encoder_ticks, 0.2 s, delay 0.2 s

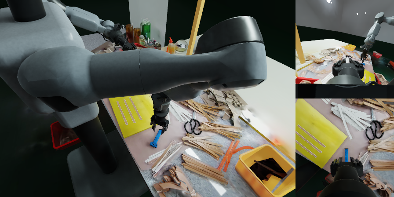R joints 42 55 -120 114 134 -27 31, 304 -193 56, -6 -3 -100, 55 -84 -1, 43. L joints 15 -8 44 -100 -69 -6 46, 421 196 277, 32 -89 -31, -90 -39 19, 20. Camera 36 -522 791, 35 57 -74, 85 -52 0
2525,2671,684,3346,3569,1737,2401,43,2217,1962,2546,915,1258,1979,2569,20

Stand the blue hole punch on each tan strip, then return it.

2528,2714,660,3326,3604,1755,2386,44,2217,1962,2546,915,1258,1979,2569,20
